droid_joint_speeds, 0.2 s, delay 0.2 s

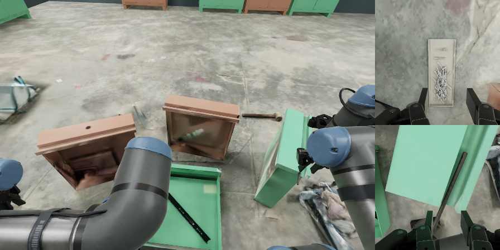R joints -84 -58 -104 -108 90 14, 257 -405 397, 0 0 -100, -15 -99 0, 36. L joints 0 -65 -121 -84 90 -26, 135 605 258, 0 0 -100, 91 42 0, 48. Camera -77 26 927, 71 -1 -71, 2 -100 3

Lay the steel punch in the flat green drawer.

[0.05, 0.08, -0.05, -0.03, 0.00, 0.48, 0.59, 0.00, 0.00, 0.00, 0.00, 0.00, 0.00, 0.45]
